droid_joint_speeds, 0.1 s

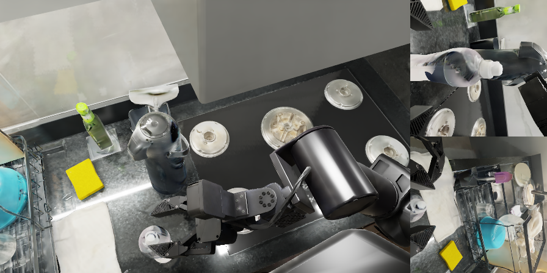R joints -28 -29 36 -148 -67 78 -14, 280 102 278, 27 78 -56, 95 -32 0, 54. L joints 62 44 -10 -133 12 -12 14, 236 143 140, 85 -41 -34, -43 -90 0, 103. Camera 143 56 861, 44 -17 -88, -37 -93 0

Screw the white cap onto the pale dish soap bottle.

done
